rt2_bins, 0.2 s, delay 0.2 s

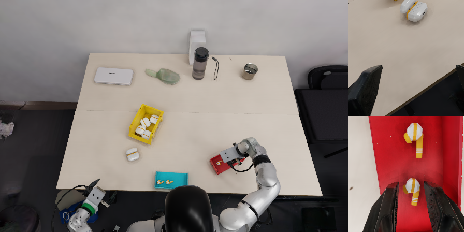R 270 -235 16, -11 30 -95, 95 30 -2, 27. L 175 315 73, 75 -40 -53, -58 -78 -22, 82. Camera 49 33 998, 43 -2 -90, -6 -100 -1

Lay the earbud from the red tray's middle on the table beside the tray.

0 128 128 127 128 128 129 234 128 128 128 128 128 128 0
